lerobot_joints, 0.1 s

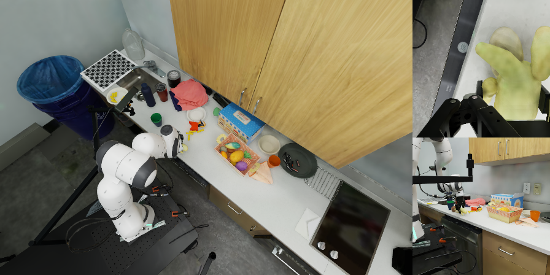R joints -1 15 22 -145 -28 167 108, 445 217 42, 15 7 -99, 85 50 17, 61. Camera 222 -325 1277, 30 35 -89, 77 -64 1
{"j1.pos": -0.5, "j2.pos": 15.0, "j3.pos": 22.4, "j4.pos": -145.3, "j5.pos": -28.1, "j6.pos": 167.4, "j7.pos": 107.6, "grip.pos": 69}

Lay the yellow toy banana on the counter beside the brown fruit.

{"j1.pos": 0.4, "j2.pos": 18.4, "j3.pos": 21.2, "j4.pos": -142.2, "j5.pos": -29.2, "j6.pos": 168.0, "j7.pos": 108.1, "grip.pos": 24}
